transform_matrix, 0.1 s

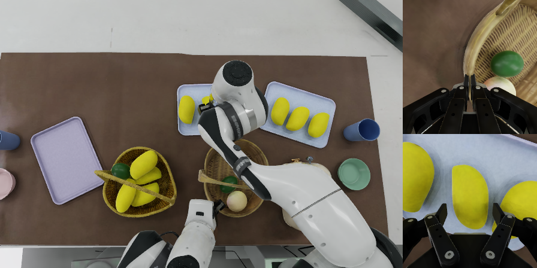R 679 -71 51, 3 9 -100, 34 -94 -7, 76. L 323 -60 75, 22 -24 -94, 63 -70 33, 6. Camera 454 -4 851, 16 -2 -99, 0 -100 2
right matrix: 0.941 0.338 0.032 0.679 0.334 -0.939 0.088 -0.071 0.059 -0.072 -0.996 0.051; gripper: 0.076
left matrix: 0.741 0.634 0.220 0.323 0.671 -0.700 -0.242 -0.060 0.000 0.327 -0.945 0.075; gripper: 0.006

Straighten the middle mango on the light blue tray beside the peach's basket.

right matrix: 0.942 0.335 0.036 0.685 0.331 -0.940 0.089 -0.066 0.063 -0.072 -0.995 0.033
left matrix: 0.741 0.635 0.219 0.323 0.672 -0.700 -0.242 -0.060 0.000 0.326 -0.945 0.075; gripper: 0.000
